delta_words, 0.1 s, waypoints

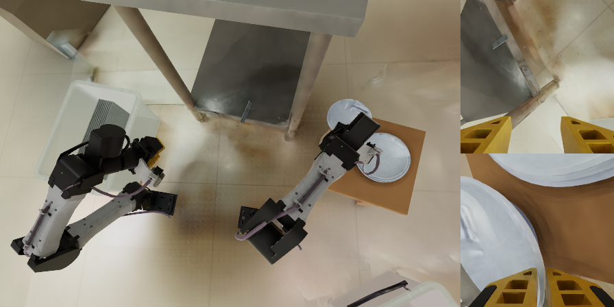R 246 782 236, 28 84 46, -44 54 -72, 4. L -315 691 180, 45 82 36, -62 58 -53, 36. Camera 1126, -13 96 23, 99 14 0

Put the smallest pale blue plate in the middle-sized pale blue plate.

R up 2 ccw 1 close 4 L away 1 close 1
